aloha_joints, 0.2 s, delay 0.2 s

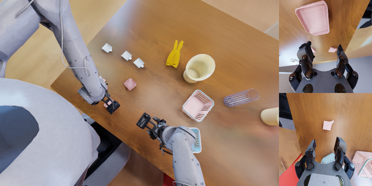R joints -25 -23 2 -111 -49 -46 35, 289 -185 101, -8 41 -91, 98 20 0, 65. L joints -4 -71 44 -118 13 18 -58, 175 135 64, -7 15 -99, -100 -7 6, 77. Camera 223 -144 847, 18 18 -97, 73 -68 1
[-0.069, -1.232, 0.774, -2.067, 0.230, 0.311, -1.004, 0.64, -0.444, -0.409, 0.039, -1.939, -0.853, -0.811, 0.612, 0.54]

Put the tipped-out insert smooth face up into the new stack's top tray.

[-0.167, -0.915, 1.025, -2.236, 0.614, 0.097, -0.728, 0.58, -0.444, -0.409, 0.039, -1.939, -0.853, -0.811, 0.612, 0.54]
